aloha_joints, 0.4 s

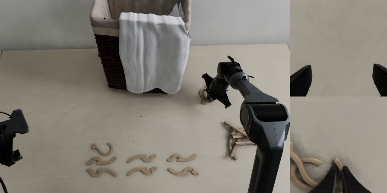R joints 2 132 -95 -1 57 64, 448 -288 13, -1 0 -100, -89 -46 1, 7. L joints 30 84 -48 1 58 88, 205 427 124, 2 2 -100, -84 -54 -2, 79. Camera -2 3 855, 48 -1 -88, 0 -100 1
[0.516, 1.462, -0.844, 0.015, 1.007, 1.536, 0.79, 0.035, 2.308, -1.663, -0.023, 0.996, 1.121, 0.07]

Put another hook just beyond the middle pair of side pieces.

[0.516, 1.462, -0.844, 0.015, 1.007, 1.536, 0.80, 0.036, 2.240, -1.733, -0.021, 1.138, 1.119, 0.00]
